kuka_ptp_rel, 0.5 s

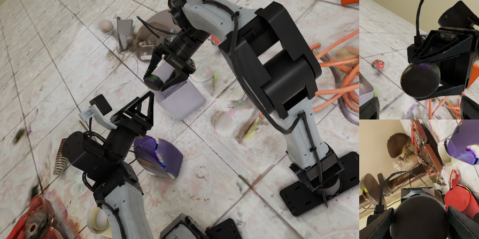R joints 7 93 88 -65 -71 41, 306 34 300, -1 95 -31, -34 -29 -89, 49. L joints 14 45 31 12 61 -25, 268 82 304, 68 -73 -1, -65 -62 44, 73. Camera -225 -83 708, 67 18 -72, -29 -83 -48

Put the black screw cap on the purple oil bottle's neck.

R: PTP_REL {A1 0.02, A2 -0.28, A3 -0.26, A4 0.30, A5 -0.26, A6 -0.13}
R: GRIP(20.5)
L: PTP_REL {A1 -5.91, A2 2.80, A3 0.31, A4 4.15, A5 -8.21, A6 -1.07}
L: GRIP(72.4)
